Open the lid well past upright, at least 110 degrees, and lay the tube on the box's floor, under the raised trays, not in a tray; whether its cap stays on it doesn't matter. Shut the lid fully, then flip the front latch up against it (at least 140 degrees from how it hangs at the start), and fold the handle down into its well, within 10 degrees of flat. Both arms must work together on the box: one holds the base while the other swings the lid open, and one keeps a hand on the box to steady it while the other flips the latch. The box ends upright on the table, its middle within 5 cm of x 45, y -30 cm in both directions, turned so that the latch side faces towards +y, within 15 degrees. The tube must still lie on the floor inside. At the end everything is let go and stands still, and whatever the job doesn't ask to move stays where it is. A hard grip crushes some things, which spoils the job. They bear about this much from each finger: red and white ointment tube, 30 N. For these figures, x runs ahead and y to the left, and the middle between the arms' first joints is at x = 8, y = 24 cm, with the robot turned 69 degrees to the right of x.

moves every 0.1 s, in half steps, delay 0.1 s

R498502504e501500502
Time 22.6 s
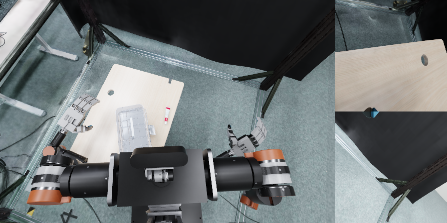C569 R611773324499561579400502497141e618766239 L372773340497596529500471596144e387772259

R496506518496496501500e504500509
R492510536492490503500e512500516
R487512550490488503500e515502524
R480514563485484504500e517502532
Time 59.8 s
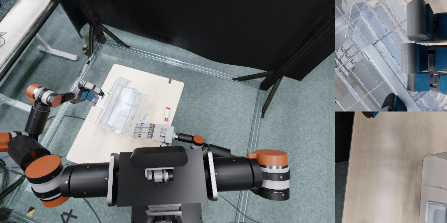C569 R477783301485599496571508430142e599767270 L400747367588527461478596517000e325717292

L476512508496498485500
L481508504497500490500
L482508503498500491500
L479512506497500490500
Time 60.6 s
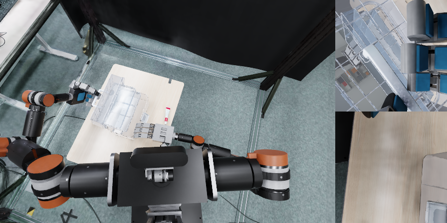C569 R477783301485599496571508430142e599767270 L391753370591510461494599512000e322721286

L480516507497498490500
L485512504500500493500
L488512504500500493500
L484516505497500490500
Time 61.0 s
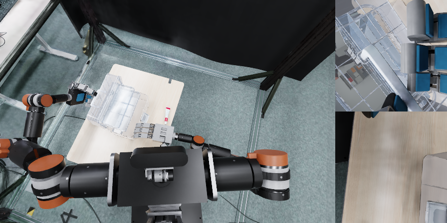C569 R477783301485599496571508430142e599767270 L388756371592504460500599510000e322723285

L482518506497500490500
L488514504498500494500
L490514503497498492500
L488516504498500491500
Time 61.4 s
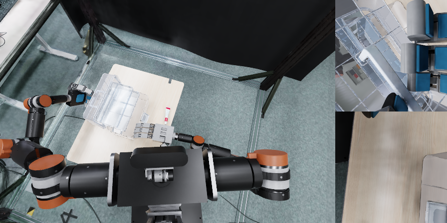C569 R477783301485599496571508430142e599767270 L385760372592497461507600507000e323726285

L488516504498500491500
L488514504498500491500
L492508503
L497508502499498496500
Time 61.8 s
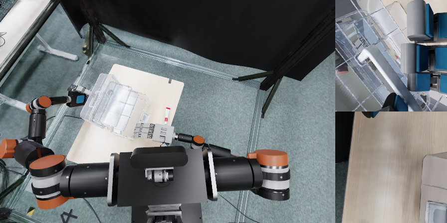C569 R477783301485599496571508430142e599767270 L383764373591491460513599506000e325729285

L494510502498500491500
L493510500498500491500
L494510502500498493500
L494510502499500496500
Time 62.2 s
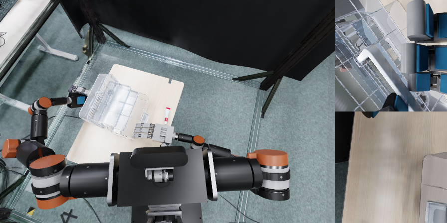C569 R477783301485599496571508430142e599767270 L382766373591485461518598504000e327731285

L495506504499500496500
L495502504
L497502502499500496500
L497504502501500494500
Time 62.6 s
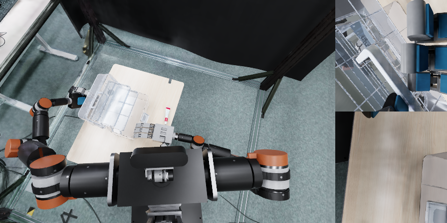C569 R477783301485599496571508430142e599767270 L381768373590482461521598503000e328732286

L497504502501500494500
L496504501
L497502502500498497500
L497502502499498496500
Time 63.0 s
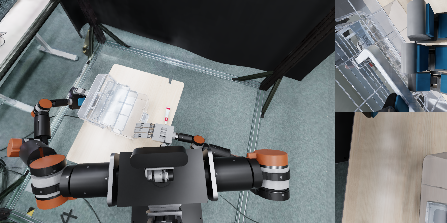C569 R477783301485599496571508430142e599767270 L381770373590478461524597502000e330734287

L496502501
L497500502500500497500
L497500502
L497500502500500497500
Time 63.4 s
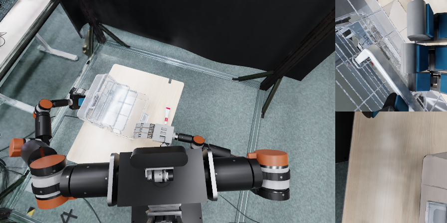C569 R477783301485599496571508430142e599767270 L380771373589476462527596501000e331734287

L497502502
L497500502500500497500
L497500502501500494500
L497502502
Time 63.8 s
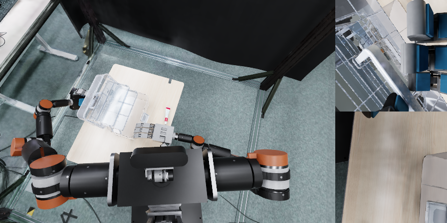C569 R477783301485599496571508430142e599767270 L380772373588473461529596500000e332735288

L497502502500498497500
L497500502
L497500502
L497498502
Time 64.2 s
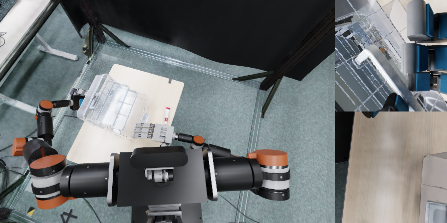C569 R477783301485599496571508430142e599767270 L380773373588471462531595500000e333735289

L497496502
L497496502
L497498502
R496492501 L498498501
R490484503
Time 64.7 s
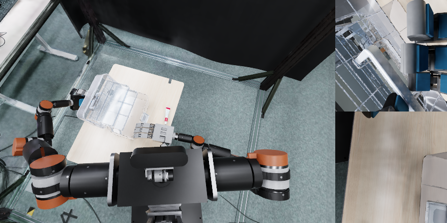C569 R476783301485599496571508430142e600767271 L380772373588472462531595500000e333735289

R497468502500500500483
R504454499500500500485
R516452495503500500465
R524448492503500500462
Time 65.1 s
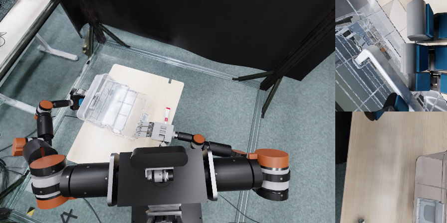C569 R477775301485599495570507429101e602765278 L380772373588472462531595501000e333735289

R527454492502498499479
R527460492502498499475
R515480496
hold
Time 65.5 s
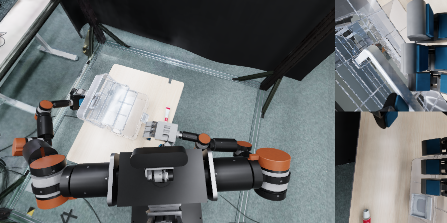C569 R482766299485599496571508430053e608761288 L380772373588472462531595501000e333735289

hold
hold
R500506510e499500498
R501520532502502496500e498498504
R505536559505502494500e497494512
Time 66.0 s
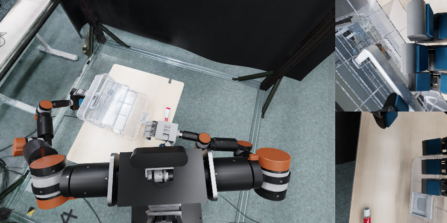C569 R482767301486599497571507430054e608760289 L380772373588472462531595501000e333735289

R508546584506502491500e496490518
R518554607509504488500e495488524
R526552618507506490500e496488521
R535550626503508490500e496484525
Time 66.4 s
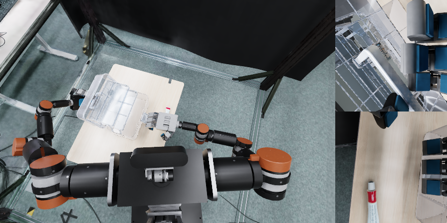C569 R485778321493600502570506428055e608758292 L380772373588472462531595501000e333735289

R543542623501508494500e495484526
R548532617502508496500e497486522
R547524602502508499500e496486521
R544516585500508500500e496488518
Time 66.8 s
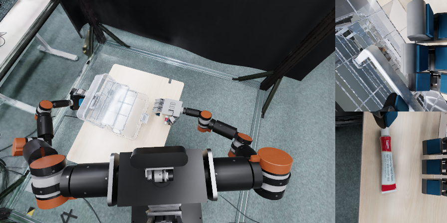C569 R495787348498600504566504425055e607755298 L380772373588472462531595501000e333735289

R536508561e497490512
R521504537e499494508
R505502514e501498502
hold
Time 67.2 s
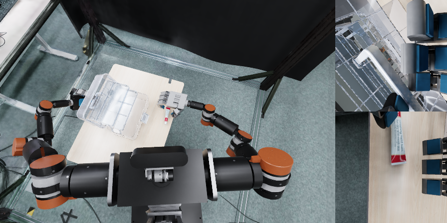C569 R501789359498600504564504423055e606753300 L380772373588472462531595501000e333735289

hold
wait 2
R500508507501502502500
R500516517
R498512514
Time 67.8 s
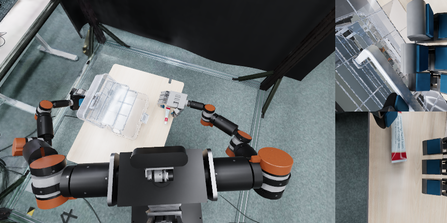C569 R501790360498600504563505422055e605753300 L380772373588472462531595501000e333735289

R498514507
R500524503
R501520502
R500518500
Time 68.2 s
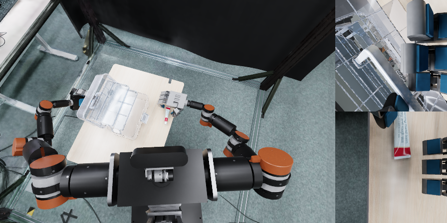C569 R501794362497600504563505422055e601753300 L380772373588472462531595501000e333735289

R500522500
R500522500
R497518500
R499510498
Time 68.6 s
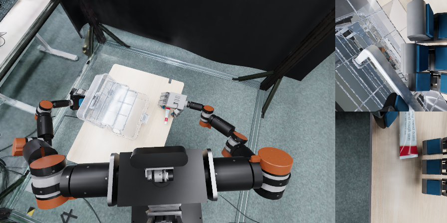C569 R501798362498600504563505422055e599754299 L380772373588472462531595501000e333735289

hold
R500506500500500500481
R500510500500500500481
R500510500500500500495
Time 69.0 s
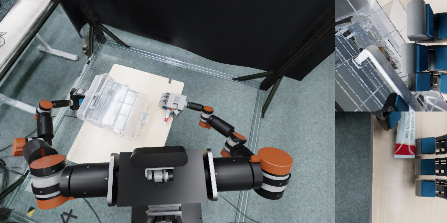C569 R501800362497600504563505422035e598754298 L380772373588472462531595501000e333735289

R500508500500500500493
R500506500500500500491
R500506500500500500492e505496506
R500504500500500500483e506496505
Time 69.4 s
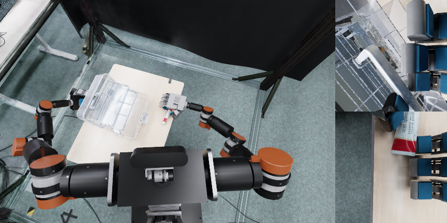C569 R501802362497600504563505422019e597754298 L380772373588472462531595501000e333735289

R502504499499500498482
hold
hold
hold
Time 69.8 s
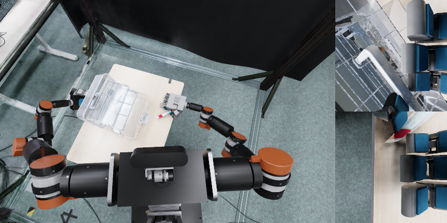C569 R501802362498600504563504422000e598753299 L380772373588472462531595501000e333735289

hold
R500492500
R502482499
R506472498
R509464498
